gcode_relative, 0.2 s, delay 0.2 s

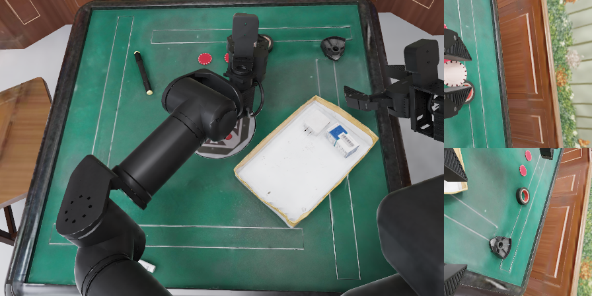R 477 -231 118, 80 13 -59, 16 -99 0, 108. L 655 -16 150, 82 -30 -49, -39 -92 -9, 38. Camera 75 197 848, 43 -9 -90, -31 -95 -6

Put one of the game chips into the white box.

T2 G91 G1 X-68.1 Y-9.0 Z-22.3 A0.3 B4.4 C-2.9 S0.0
